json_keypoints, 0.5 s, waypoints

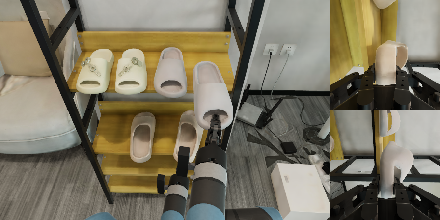R 606 -125 874, 98 -17 -4, 4 1 100, 21. L 720 -56 523, 98 -16 -11, 11 0 99, 28. Camera 151 -9 1401, 69 3 -72, 4 -100 -1
{"right": {"points": [487.4, -103.9, 878.9, 604.7, -124.9, 854.0, 606.3, -124.5, 895.0]}, "left": {"points": [602.3, -36.8, 535.7, 722.7, -55.9, 546.5, 717.4, -55.9, 498.7]}}

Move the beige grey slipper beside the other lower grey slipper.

{"right": {"points": [525.9, -96.0, 887.1, 643.2, -118.4, 871.8, 644.1, -118.3, 891.8]}, "left": {"points": [602.7, -18.6, 534.8, 722.2, -33.7, 532.0, 720.0, -33.8, 511.8]}}
